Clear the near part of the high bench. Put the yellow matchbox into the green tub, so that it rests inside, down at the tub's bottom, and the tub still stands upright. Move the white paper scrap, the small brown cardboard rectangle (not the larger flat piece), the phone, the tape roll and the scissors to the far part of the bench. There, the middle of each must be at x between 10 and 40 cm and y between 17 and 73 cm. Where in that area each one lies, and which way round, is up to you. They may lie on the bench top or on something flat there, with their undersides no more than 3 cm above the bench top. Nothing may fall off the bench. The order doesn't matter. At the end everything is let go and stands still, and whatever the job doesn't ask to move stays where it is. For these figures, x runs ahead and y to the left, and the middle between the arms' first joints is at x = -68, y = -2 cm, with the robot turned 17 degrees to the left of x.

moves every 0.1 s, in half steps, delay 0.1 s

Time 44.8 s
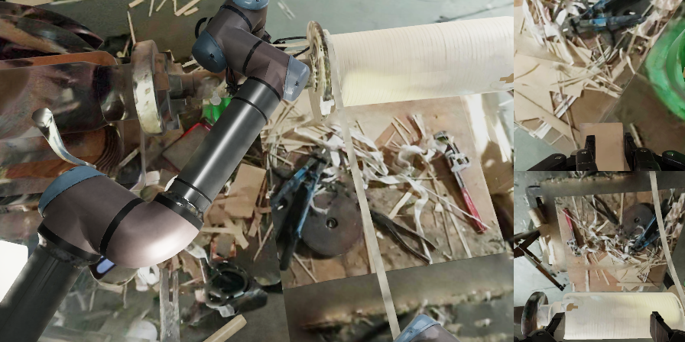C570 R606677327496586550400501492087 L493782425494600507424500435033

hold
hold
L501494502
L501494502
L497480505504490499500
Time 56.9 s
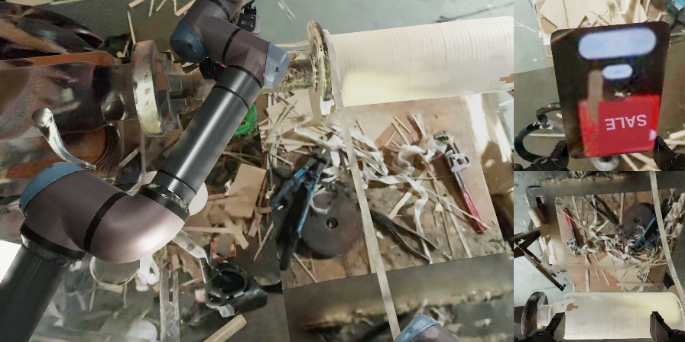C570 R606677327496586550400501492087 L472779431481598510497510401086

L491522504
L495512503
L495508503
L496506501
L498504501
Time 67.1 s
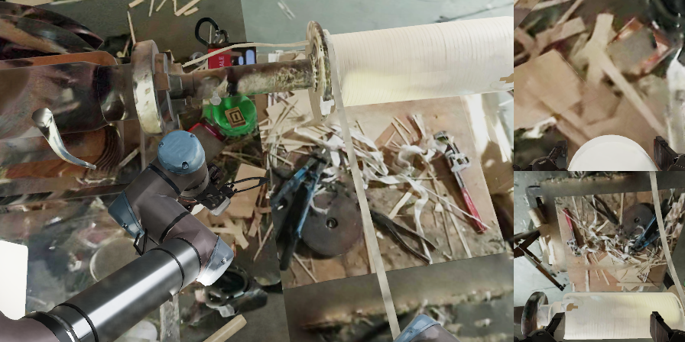C570 R606677327496586550400501492087 L468785338499600500434499425088

L490504508
L487502511
L487500513
L489500514
L491500510
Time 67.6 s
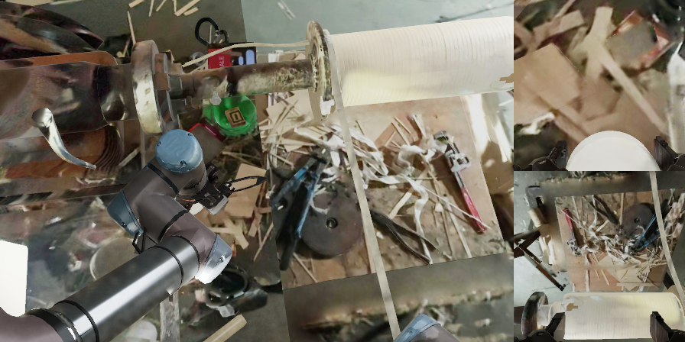C570 R606677327496586550400501492087 L466785339499600500434499425088

L494500507
L495500503500500500460
L498500501500500500460
L498500501500500500460
hold
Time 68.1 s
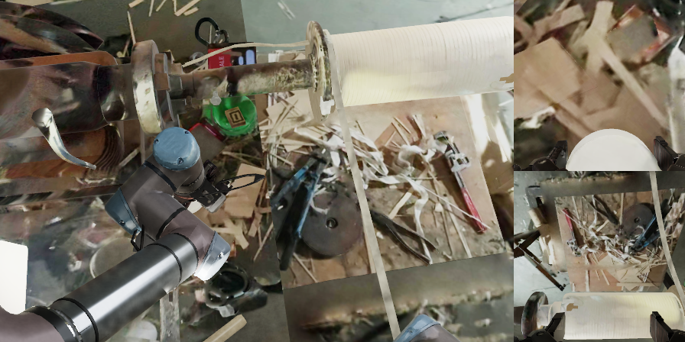C570 R606677327496586550400501492087 L465785340500600500434500425087

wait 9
L500478498
L500458498
L510416500504504501490
L521376505508508500490
L538338513512518501490
L553308521518526502490
L562290535519534505490
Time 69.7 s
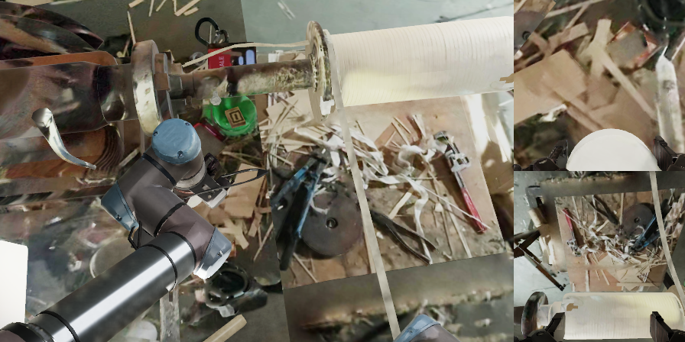C570 R606677327496586550400501492087 L468770341499600503430501428087

L568278545521538505490
L569278563521544507490
L570280580521548507490
L565294610517552506490
L559310635515554508490
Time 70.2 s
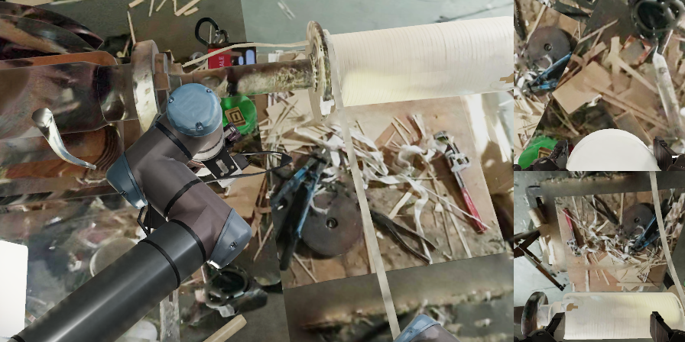C570 R606677327496586550400501492087 L478738350498599514416506446087

L545344669509556506490
L530374698505554505490
L512418719500554502490
L497452733496552499490
L482500736492552498490
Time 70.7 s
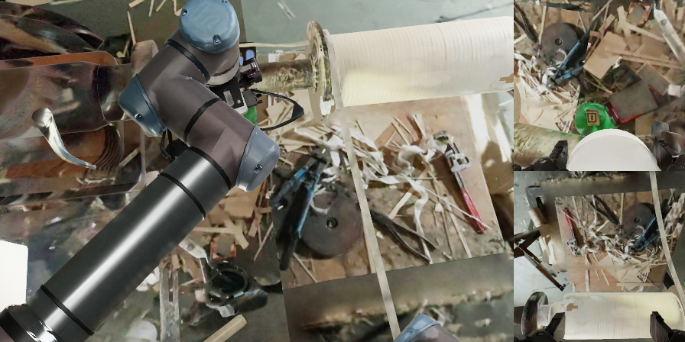C570 R606677327496586550400501492087 L484718378500598518404505472087

L470536735490552498490
L461580719490558498490
L457614701488564497490
L460654671489578502490
L462682643489590504490
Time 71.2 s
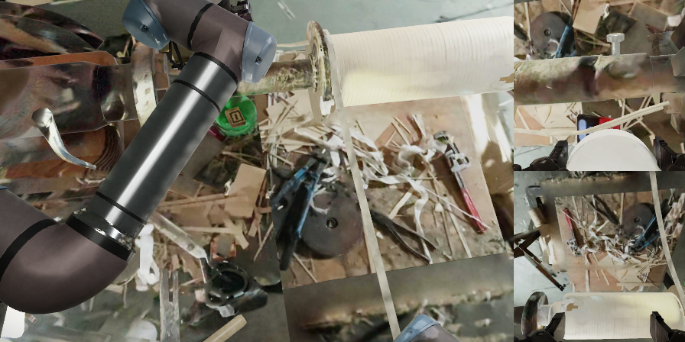C570 R606677327496586550400501492087 L480727412505599512400505501087

L473702605488602507490
L483714574489612510490
L496710542489612512490
L508704520491610514490
L517676508491588512490
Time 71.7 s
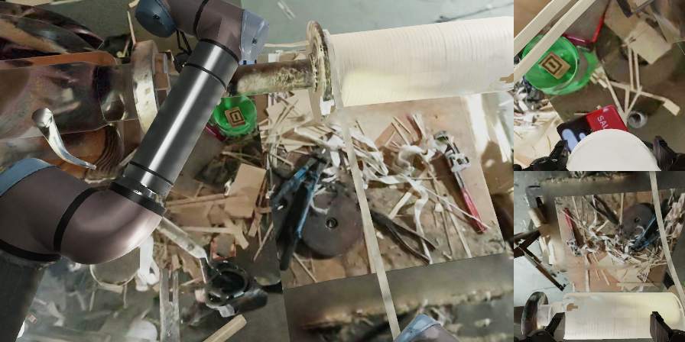C570 R606677327496586550400501492087 L477758425504600503415502553086

L522650503493570511490
L526614502496544507490
L526586504497526503490
L520556503500514502490
L514532503500508500490
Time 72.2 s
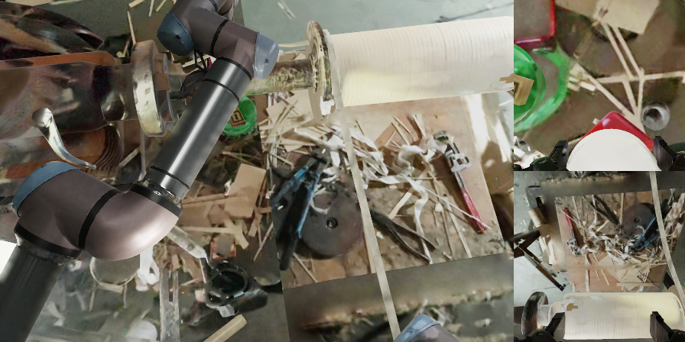C570 R606677327496586550400501492087 L480777426500600500434500575086

L508518500
L506508501
L504502501
hold
hold
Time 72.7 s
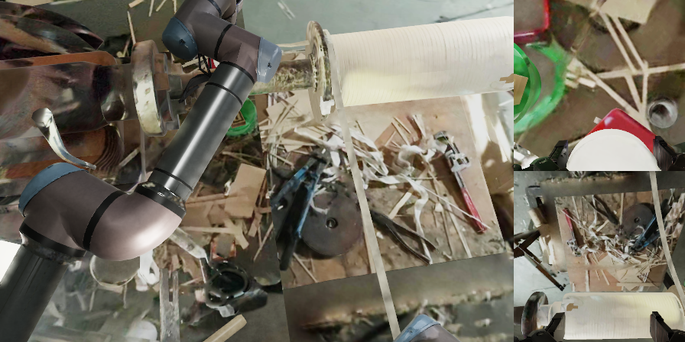C570 R606677327496586550400501492087 L481780426500600500435500576086

hold
hold
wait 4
L500500500500498500514
hold
hold
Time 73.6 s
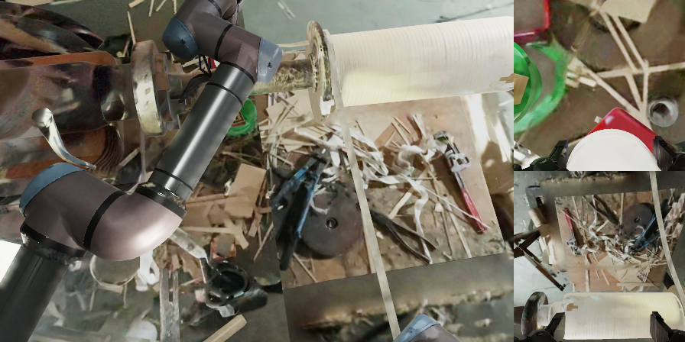C570 R606677327496586550400501492087 L481779426500600500435500576086

hold
hold
hold
hold
hold
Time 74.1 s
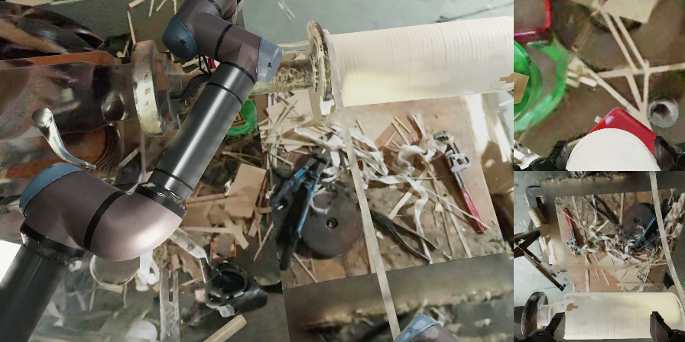C570 R606677327496586550400501492087 L481779426500600500435500576088

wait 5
L493502494
L488502491
L485486486
L482466488
L479430501501492494500
L480398516503482488500
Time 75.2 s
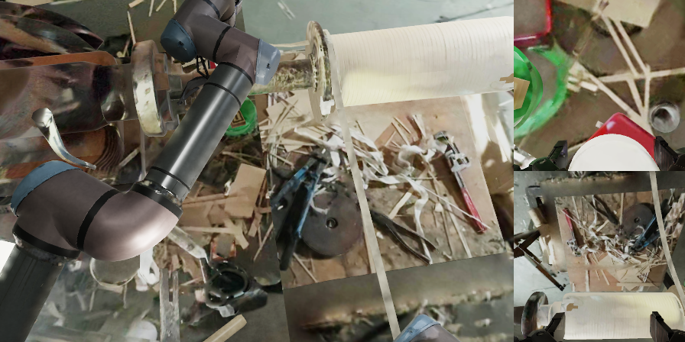C570 R606677327496586550400501492087 L480778424500600500435500576088

L482354516507442481460
L485320513509406478460
L495296485507372481460
L506280458503350486490
L519284418499348496472
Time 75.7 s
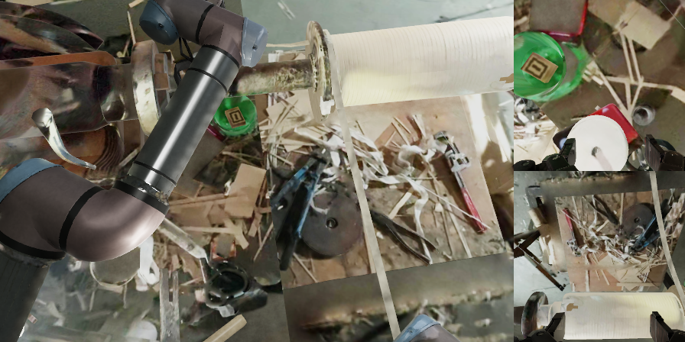C570 R606677327496586550400501492087 L478755425508600505410505543058

L529290386497352503487
L530314347495368513500
L528336318495382519500
L514376290496400526500
L499410270497412530500
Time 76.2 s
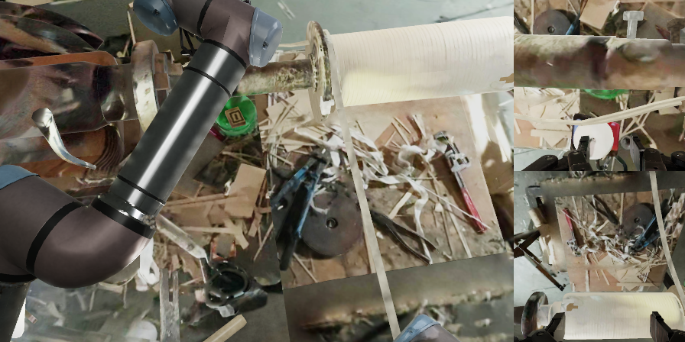C570 R606677327496586550400501492087 L483726405499600506404500473045

L474458260499424533500
L450494256500430535500
L428538272502434535500
L412568288502434535500
L396604313505428538500
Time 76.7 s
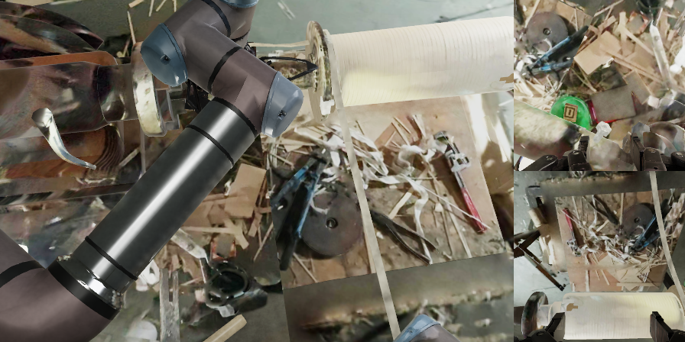C570 R606677327496586550400501492087 L478724370480598501422484439045

L385630333507420541500
L378650356510414544500
L375664374514408544500
L386652397515416541500
L398638417516424539500
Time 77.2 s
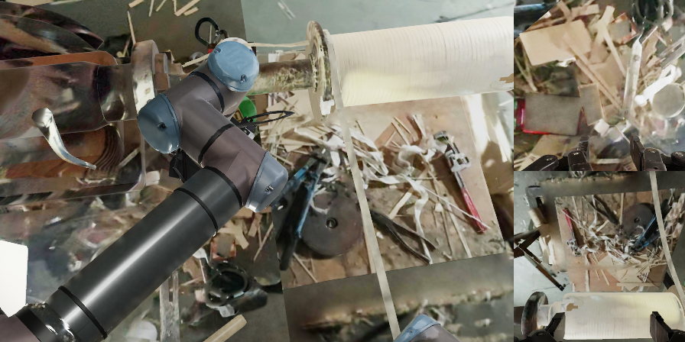C570 R606677327496586550400501492087 L460745348461592492460475412045

L427596444512446527500
L453562464508466518500
L472536481506482512500
L484518490503490505500
L491508496
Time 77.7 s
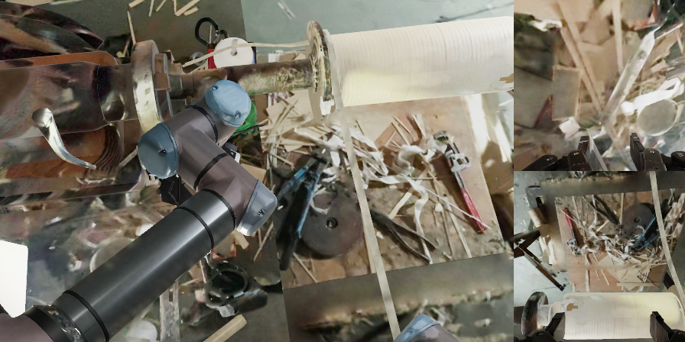C570 R606677327496586550400501492087 L452757341453587487484476404045

L495504497
hold
hold
hold
hold
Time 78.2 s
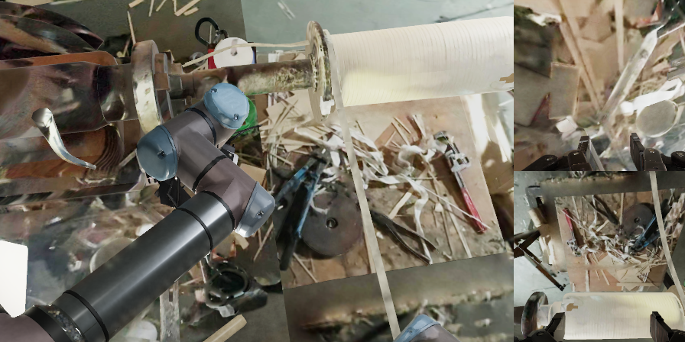C570 R606677327496586550400501492087 L451757341453587486485477404045

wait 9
L501534504507498514500
L500566510514496528500
L490600535529480544500
L478622559541466555500
L468612583543458545500
L460596600541456534500
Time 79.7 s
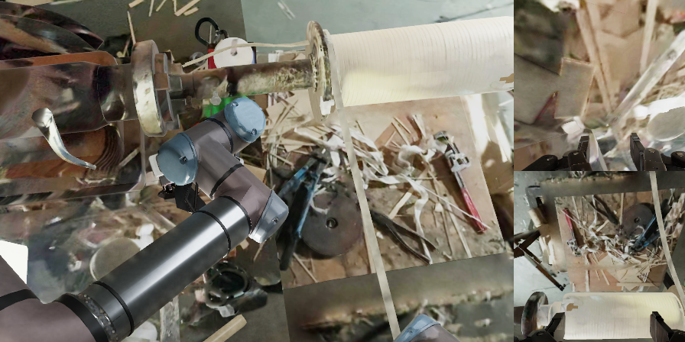C570 R606677327496586550400501492087 L450769346439578491498487401045

L460580581530468519500
L460570558518480510500
L468556533509490504500
L473546518
L478534507
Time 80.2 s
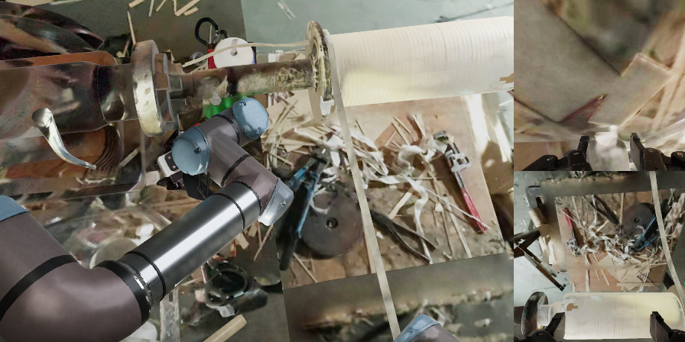C570 R606677327496586550400501492087 L445779355434574492511500401045

L481528502
L485520501
L490514500
L494510499
L496508499
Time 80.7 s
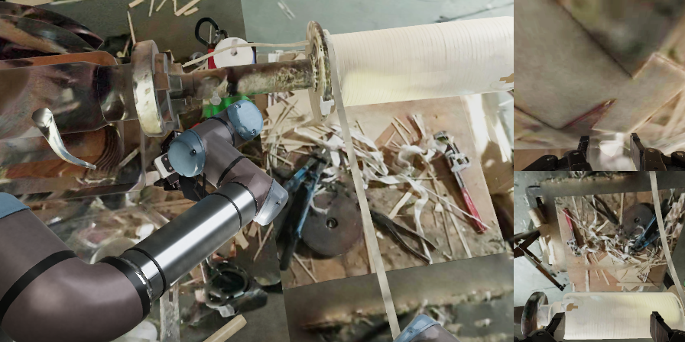C570 R606677327496586550400501492087 L443782356434574492512500401045

L496506499
L498504500
hold
hold
hold
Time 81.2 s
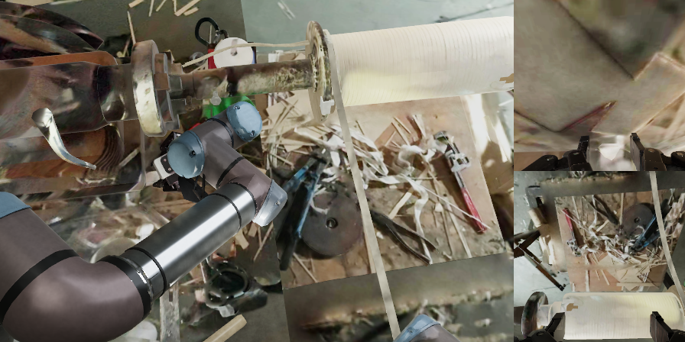C570 R606677327496586550400501492087 L442783356433574492511500401045

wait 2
L500500500
L500502500
hold
L500504500
L500506500500500500460
L500506500500500500460
L500506500500500500460
L500504500
L500502500500500500470
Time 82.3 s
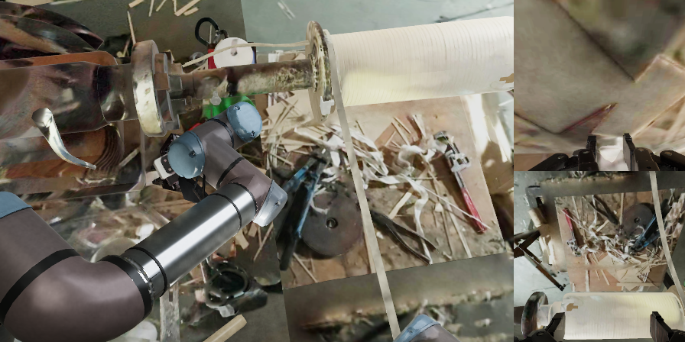C570 R606677327496586550400501492087 L442783356433574492511500401024

L500502498500500500476
L500502498500500500476
L500502498500500500476
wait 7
L500500498
L500500500
hold
L500498500
L500496500
L500494500
L500492500
L500492500
L500492500
L500494500
L500494500
L500494500
L500494500
L500494500
L500494500
L500494500
L519490505
L539486509500498500490
L554452505500504500490
L566424499498508500490
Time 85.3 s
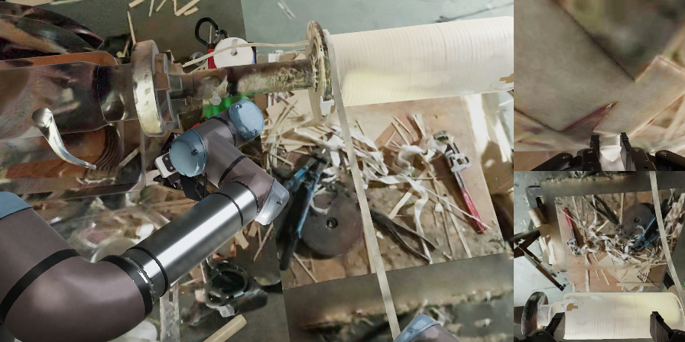C570 R606677327496586550400501492087 L445782356433574492511500401024

L579392488496520499490
L592368476494528499490
L604340479495534497490
L611320483497536495490
L611300501500534492490
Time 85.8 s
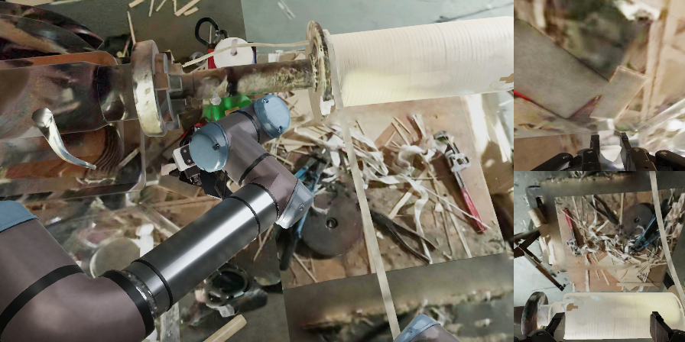C570 R606677327496586550400501492087 L458764354433574499499497400024

L607288517503532488490
L600284546504530484490
L595282569504528482490
L582298607505526481490
L570314640505524481490
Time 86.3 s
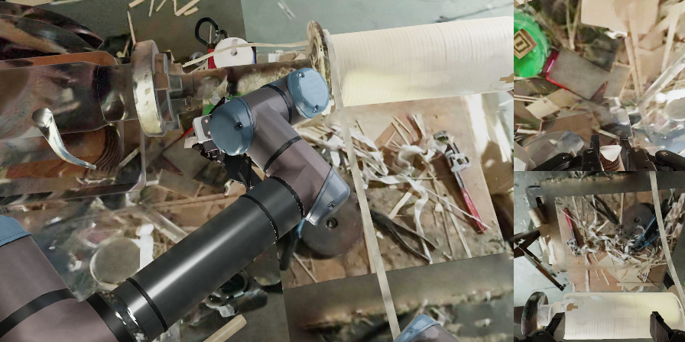C570 R606677327496586550400501492087 L474733360439579510483499401023

L545360675503524480490
L522398702501522480490
L492454718501520480490
L468500725500518482490
L448550714500516482490
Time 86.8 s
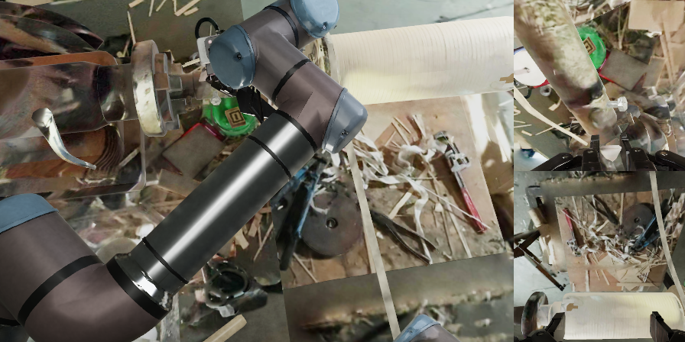C570 R606677327496586550400501492087 L479717389450585517472503404023

L434588702500512484490
L429626681499510485490
L425652663499506487490
L426674639496504491490
L427686620496504493490
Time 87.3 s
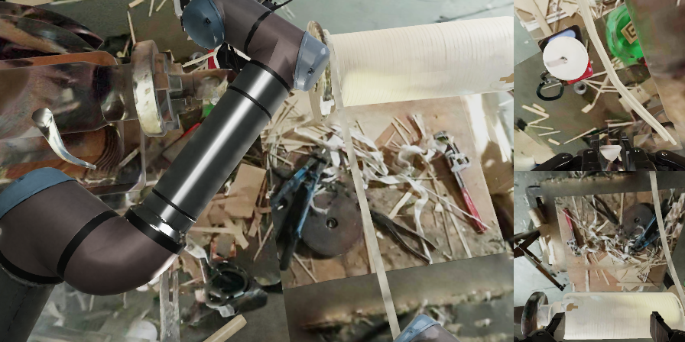C570 R606677327496586550400501492087 L469733417457588519467504406023

L432684597493504496490
L439676578492504498490
L444668563492504500490
L447664551489504502490
L453646542491504502490
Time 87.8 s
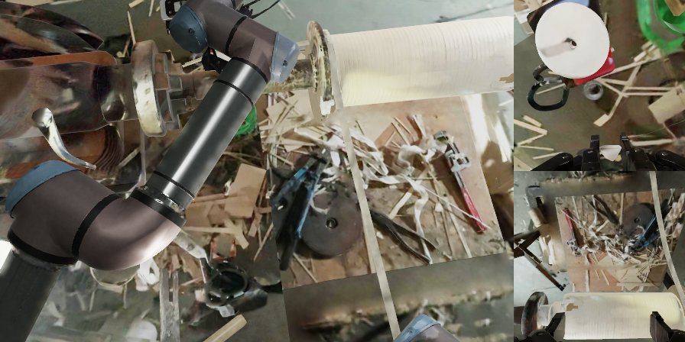C570 R606677327496586550400501492087 L460760430459590516465501406023

L457630535491502502490
L465602529
L472580522
L480552514
L488532509
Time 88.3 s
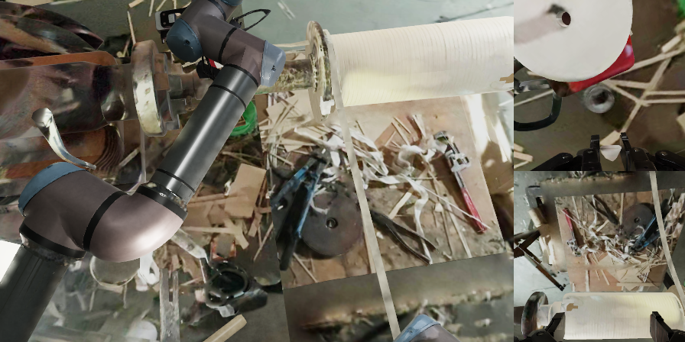C570 R606677327496586550400501492087 L454777435458590514464497407023

L495516505
L497508503
hold
hold
hold
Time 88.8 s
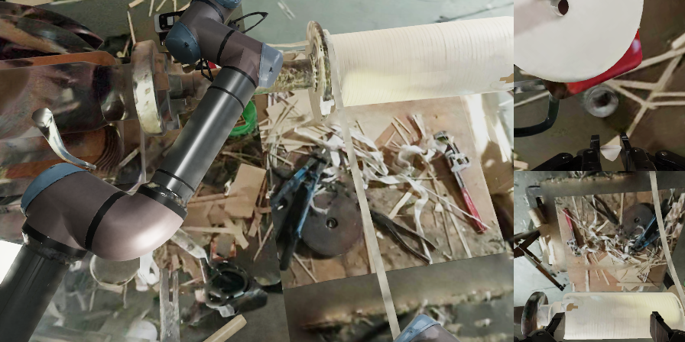C570 R606677327496586550400501492087 L453779436458590513464497407023

hold
hold
L500498500500500500514
L500498500502500500512
L500498500502500500512
L500498500500500500512
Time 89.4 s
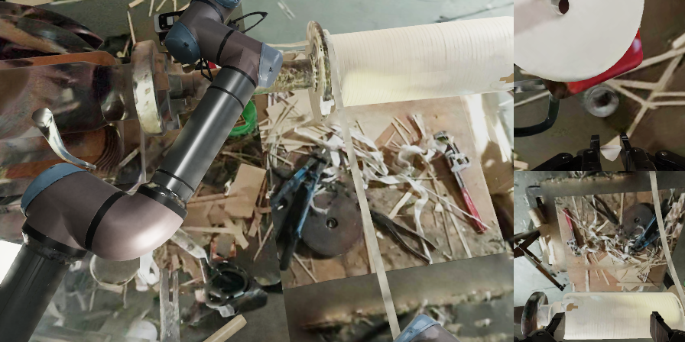C570 R606677327496586550400501492087 L453780435458590513464497407030

L502492500502500500506
L502494500
hold
hold
hold
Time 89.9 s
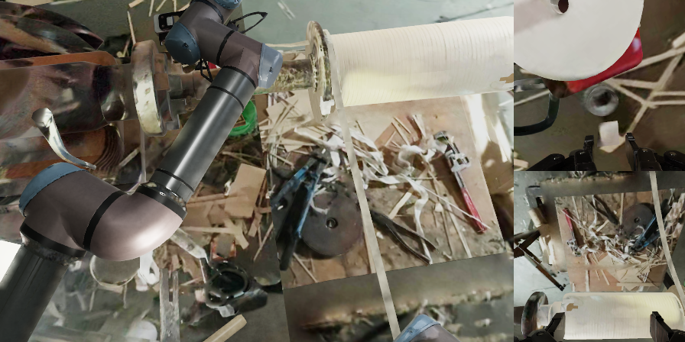C570 R606677327496586550400501492087 L453779436458589514464498407035

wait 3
L505486495
L512472493500502500500
L512446491492524498500
L511426488484544496500
L512412503489544485540
